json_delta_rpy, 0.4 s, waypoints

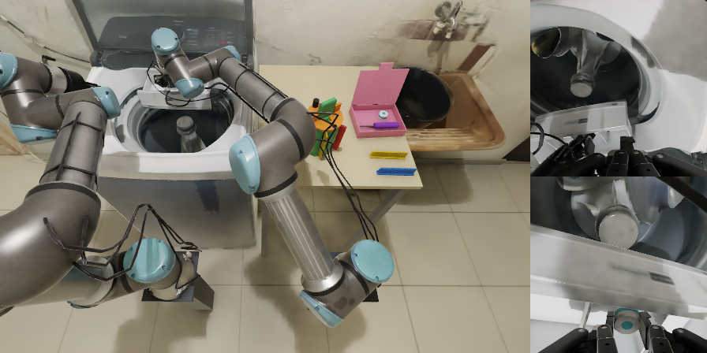R 669 344 888, 42 22 -88, -28 95 10, 32. L 488 498 1018, 64 -18 -74, 28 96 0, 0. Camera -184 3 1611, 52 -1 -85, 0 -100 2

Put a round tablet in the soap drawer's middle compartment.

{"right": {"position": {"x": 1.3, "y": -0.3, "z": -14.1}, "rotation": {"roll": 0.0, "pitch": 0.1, "yaw": 0.0}, "grip": 0.53}, "left": {"position": {"x": 0.1, "y": 0.0, "z": -0.1}}}
